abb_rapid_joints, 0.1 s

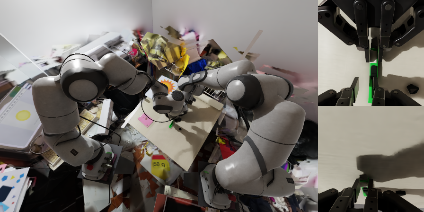R joints 5 39 18 -112 21 114 29, 372 -99 17, -66 27 -70, -38 -93 0, 18. L joints -22 29 -31 -124 32 147 -57, 330 -69 38, 5 0 -100, -36 -93 -2, 28. Camera -54 -41 864, 51 10 -85, 17 -98 -1
T_ROB_R: MoveAbsJ [4.7,38.6,18.3,-112.4,21.2,113.8,29.5], vmax, fine, tool0;
T_ROB_R: g_MoveTo 17.6;
T_ROB_L: MoveAbsJ [-22.2,29.1,-31.1,-124.3,32.3,146.9,-57.4], vmax, fine, tool0;
T_ROB_L: g_MoveTo 27.8;

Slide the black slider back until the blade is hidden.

T_ROB_R: g_MoveTo 0.0;
T_ROB_L: MoveAbsJ [-22.8,31.8,-30.5,-121.8,32.4,146.5,-56.9], vmax, fine, tool0;
